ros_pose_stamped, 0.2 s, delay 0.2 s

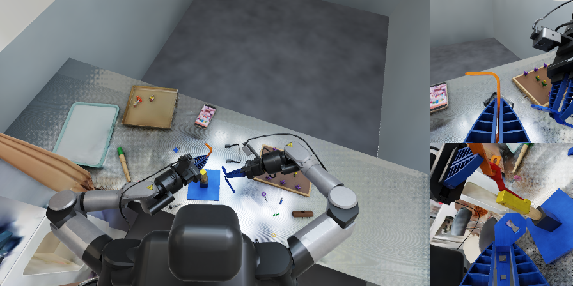R 339 -107 221, -15 91 -38, 59 -23 -78, 18. L 397 -11 276, 65 -72 -24, -73 -68 4, 3. Camera 30 -36 1193, 43 -1 -90, 1 -100 2
right_pose: {position: {x: 0.3390, y: -0.1070, z: 0.2212}, orientation: {x: -0.775, y: -0.300, z: -0.112, w: 0.545}}
right_gripper: {position: 0.0177}
left_pose: {position: {x: 0.3968, y: -0.0109, z: 0.2758}, orientation: {x: 0.727, y: -0.303, z: 0.557, w: 0.262}}
left_gripper: {position: 0.0031}

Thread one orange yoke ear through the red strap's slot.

right_pose: {position: {x: 0.3388, y: -0.1068, z: 0.2212}, orientation: {x: -0.775, y: -0.301, z: -0.112, w: 0.545}}
right_gripper: {position: 0.0000}
left_pose: {position: {x: 0.4005, y: -0.0026, z: 0.2758}, orientation: {x: 0.722, y: -0.284, z: 0.570, w: 0.269}}
left_gripper: {position: 0.0000}
